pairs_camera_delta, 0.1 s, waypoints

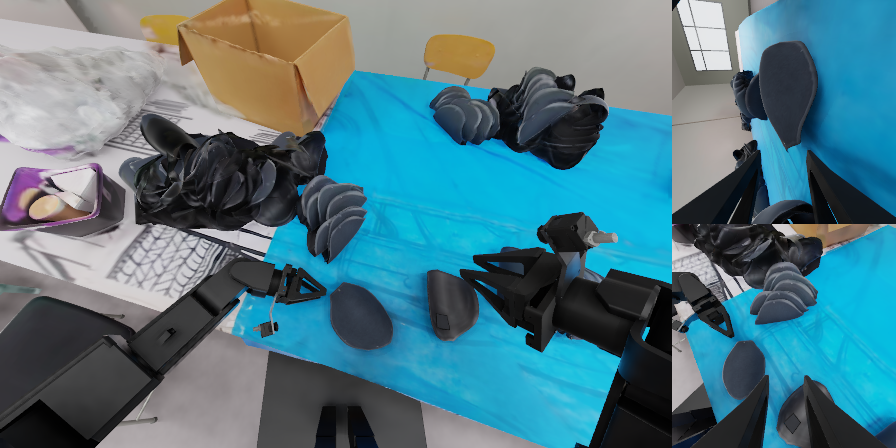R 191 61 308, -51 -21 83, 76 -56 33, 29. L -40 155 507, 93 29 24, -35 43 83, 39. Base. Camera 569, 0 -50 -87

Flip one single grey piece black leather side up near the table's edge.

R: position x=+0 y=+0 z=+0 rotation rx=-0.5 ry=-0.2 rz=-0.2 grip=+1 | L: position x=+6 y=+2 z=+2 rotation rx=+0.0 ry=-0.4 rz=-0.5 grip=+1 | base forward=+0 left=+0 turn_left=+0.0
